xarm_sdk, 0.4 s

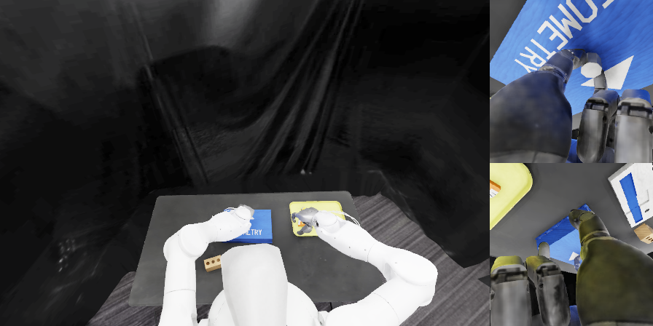R 472 -237 137, 2 16 -99, -100 -9 -3, 46, tips -49 -69 201, -47 -124 200, -22 -77 99, -3 -78 93, 16 -85 82. L 555 9 60, 1 11 -99, 100 -10 0, 20, tips -47 77 196, -47 105 194, -28 75 100, -8 77 94, 9 86 86. Camera -46 25 1231, 66 -2 -75, -7 -100 -3
right.set_servo_cartesian([471.9, -237.3, 136.7, -178.1, 9.3, -84.3])
right.set_gripper_position(406)
right.move_thumb(-49.4, -69.2, 200.7)
right.move_index(-47.4, -124.1, 200.1)
right.move_middle(-22.3, -77.0, 98.6)
right.move_ring(-2.7, -78.2, 93.2)
right.move_little(15.9, -85.1, 82.5)
left.set_servo_cartesian([554.9, 8.7, 60.5, 179.8, -6.5, 84.5])
left.set_gripper_position(173)
left.move_thumb(-47.2, 76.9, 195.9)
left.move_index(-47.2, 105.5, 194.4)
left.move_middle(-27.5, 74.8, 99.9)
left.move_ring(-7.8, 76.7, 93.9)
left.move_little(9.4, 86.0, 86.1)

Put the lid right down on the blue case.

right.set_servo_cartesian([472.0, -237.4, 137.0, -178.1, 9.3, -84.2])
right.set_gripper_position(429)
right.move_thumb(-49.3, -69.6, 200.7)
right.move_index(-47.2, -123.5, 200.0)
left.set_servo_cartesian([555.3, 8.7, 57.2, 179.8, -6.6, 84.5])
left.set_gripper_position(0)
left.move_index(-47.1, 105.3, 194.3)
left.move_ring(-7.7, 76.6, 94.1)
